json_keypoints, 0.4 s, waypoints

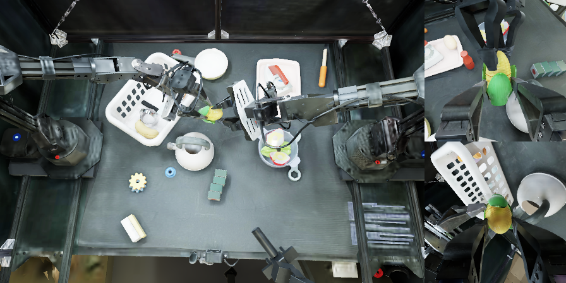R 52 -4 184, 26 68 -69, -69 -37 -62, 30. L 65 31 176, -25 -80 -55, -95 32 -4, 32. Camera -279 -2 925, 32 2 -95, 2 -100 -1
{"right": {"points": [21.3, -84.7, 266.4, 69.9, 5.5, 199.2, 35.0, -13.0, 167.9]}, "left": {"points": [95.0, 126.5, 241.2, 40.4, 38.8, 174.8, 89.5, 22.2, 176.7]}}

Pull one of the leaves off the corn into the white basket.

{"right": {"points": [22.1, -85.0, 266.4, 60.3, -0.5, 189.7, 46.4, -7.8, 177.3]}, "left": {"points": [99.1, 132.4, 250.9, 58.8, 35.9, 191.2, 77.7, 29.6, 192.0]}}
